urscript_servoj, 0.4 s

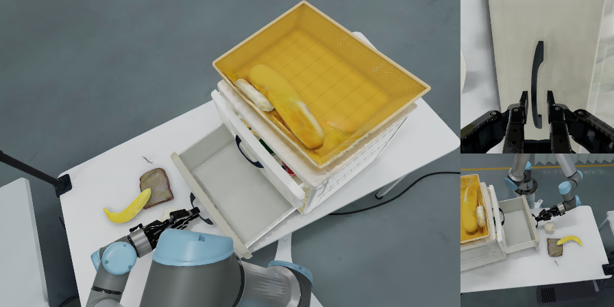R joints 172 -111 -115 -101 48 66, 349 272 102, 58 -71 -40, 26 -31 92, 26. Camera 151 -1 1053, 39 16 -91, 7 -99 -15
servoj([3.0040, -1.9414, -2.0072, -1.7584, 0.8351, 1.1542])
rq_move(181)

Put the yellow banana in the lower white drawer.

servoj([3.0866, -1.8896, -1.9505, -1.6853, 0.8659, 0.8921])
rq_move(65)
